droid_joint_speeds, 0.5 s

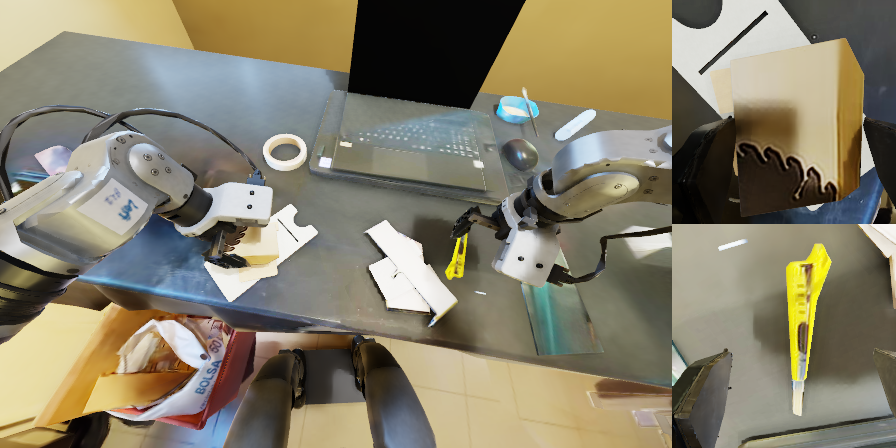R joints -66 -61 69 42 -30 -62 51, 271 -260 61, -4 1 -100, 44 90 -1, 79. L joints -51 50 -44 4 8 36 -76, 286 122 56, -3 -32 -95, -100 -1 4, 71. Camera 153 3 381, 45 -6 -89, -4 -100 5

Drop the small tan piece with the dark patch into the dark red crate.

[-0.01, 0.01, -0.02, -0.46, -0.42, -0.15, -0.23, 0.01, 0.26, 0.52, 0.09, -0.19, -0.04, -0.30, -0.03, 0.24]
